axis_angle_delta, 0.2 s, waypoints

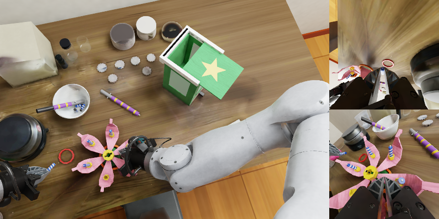R 270 37 44, 43 57 -70, 48 -80 -36, 0. L 273 252 71, 16 -53 -83, 78 59 -22, 8. Camera 142 -34 870, 26 -11 -96, -27 -96 4

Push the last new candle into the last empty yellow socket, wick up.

right position: -0.3 -0.3 -0.5; rotation: -0.73 0.69 0.04 0.9
left position: 1.6 -2.5 1.6; rotation: 0.00 0.88 0.47 8.5; gripper: 0.0
